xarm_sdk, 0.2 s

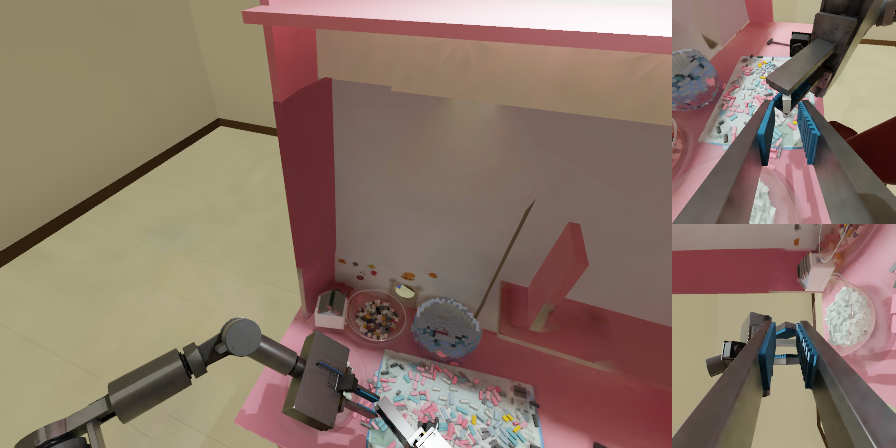R 283 -86 163, 79 62 0, -1 1 -100, 17. L 290 -59 161, -18 -80 -57, -98 22 0, 21. Base. Camera 57 0 840, 75 1 -66, 0 -100 -1
right.set_servo_cartesian([283.5, -86.2, 162.8, -90.2, 0.5, -51.9])
right.set_gripper_position(200)
left.set_servo_cartesian([289.9, -59.1, 161.1, -179.9, -55.5, -102.9])
left.set_gripper_position(240)
base.move(0.0, 0.0, 0.0)

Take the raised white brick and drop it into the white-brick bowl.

right.set_servo_cartesian([283.3, -86.1, 162.8, -90.2, 0.6, -51.9])
right.set_gripper_position(133)
left.set_servo_cartesian([289.4, -60.1, 161.0, -180.0, -55.5, -102.8])
left.set_gripper_position(215)
